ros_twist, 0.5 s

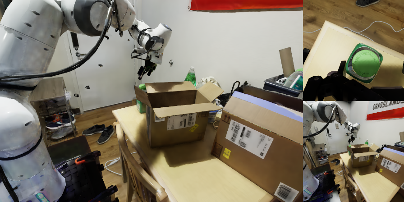R 627 348 254, -14 42 -90, 94 34 2, 84. Camera 120 -470 602, 51 72 -48, 83 -56 3

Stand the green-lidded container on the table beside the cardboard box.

twist: {linear: {x: 0.001, y: 0.000, z: 0.008}, angular: {x: 0.00, y: 0.00, z: 0.00}}
gripper: {position: 0.084}
